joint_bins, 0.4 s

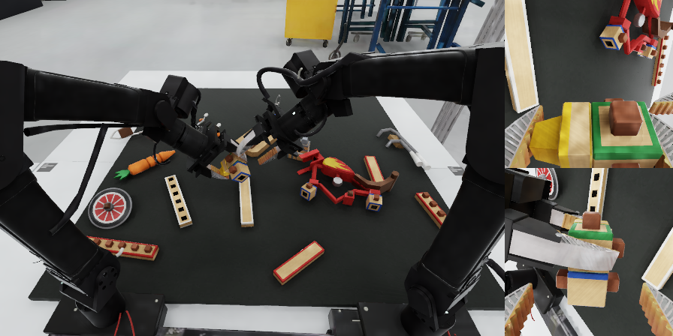R joints 34 95 76 -43 -40 15, 266 16 204, -5 73 -68, 45 -59 -67, 70. L joints -21 84 54 -30 38 -40, 281 71 159, 15 -71 -68, 9 -68 73, 63. Camera -195 -3 566, 75 4 -66, 4 -100 -1

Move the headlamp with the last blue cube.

128 129 130 126 128 126 198 128 128 128 128 128 128 60
